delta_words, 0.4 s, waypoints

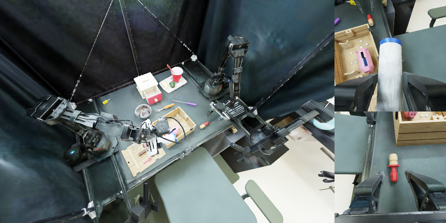R 288 781 406, -64 65 -42, -55 0 84, 45. L -26 577 195, 56 82 15, 26 -1 -96, 39. Camera 837, 0 85 52, 100 0 0

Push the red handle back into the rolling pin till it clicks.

R left 2 down 25 away 4 tipnear 3 ccw 1 tipleft 5 open 1 L right 0 tipaway 0 close 39
